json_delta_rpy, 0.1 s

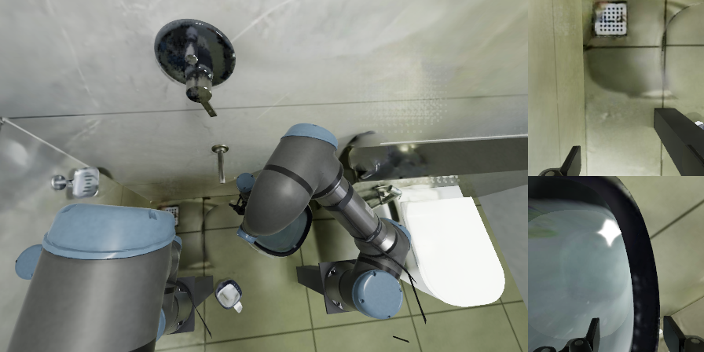R 366 -15 356, -9 -13 -99, 55 82 -15, 58. L 157 494 600, 0 0 -100, 1 -100 0, 87. Camera 121 26 1457, 34 -9 -94, -9 -99 6

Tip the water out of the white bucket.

{"right": {"position": {"x": 1.0, "y": 0.3, "z": -5.6}}, "left": {"grip": 1.00}}
